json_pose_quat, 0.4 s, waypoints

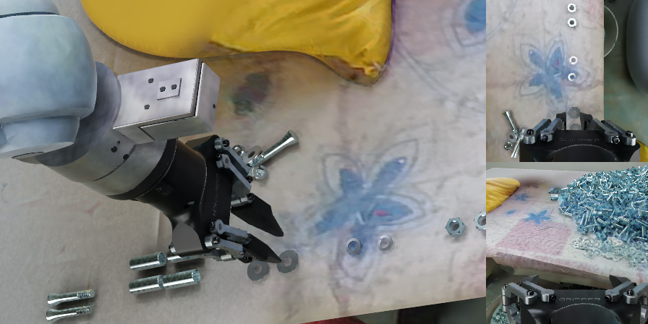R 297 -330 111, 78 23 -58, 26 -96 -3, 103. L 445 187 31, 0 -1 -100, -100 4 0, 22. Camera 109 -233 710, 46 49 -74, 4 -84 -54
{"right": {"position": [0.297, -0.330, 0.111], "rotation": [0.074, -0.883, -0.111, -0.450], "gripper": 0.103}, "left": {"position": [0.445, 0.187, 0.031], "rotation": [0.003, 0.691, -0.723, 0.003], "gripper": 0.022}}

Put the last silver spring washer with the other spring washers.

{"left": {"position": [0.492, 0.203, 0.034], "rotation": [0.001, 0.508, -0.861, 0.002], "gripper": 0.020}}
